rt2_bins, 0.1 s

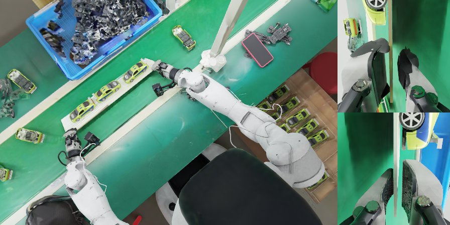R 606 -198 30, 86 30 -40, 42 1 91, 7. L 606 304 29, 87 -31 -39, -41 0 -91, 8. Camera 244 13 1168, 12 -10 -99, -64 -77 0

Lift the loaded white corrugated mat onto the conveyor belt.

0 126 128 125 128 138 128 196 126 128 125 128 137 128 196
